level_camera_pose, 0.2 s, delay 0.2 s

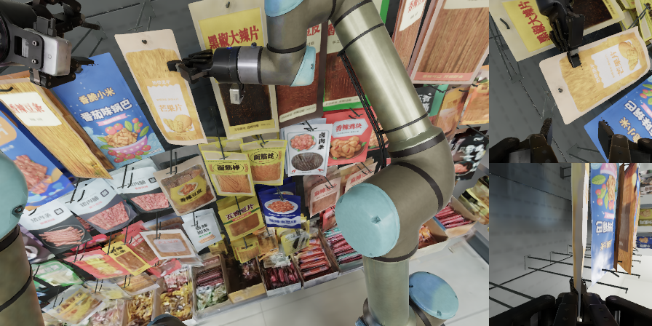R -210 220 579, -96 -5 26, -26 -2 -97, 3. L -297 109 451, 7 42 90, -48 81 -34, 54. Camera 1800, -12 70 71, 98 17 0
R447555395404495526474498403003 L426527363507542590452581466054

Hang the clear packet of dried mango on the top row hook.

R447556396404496526474499403000
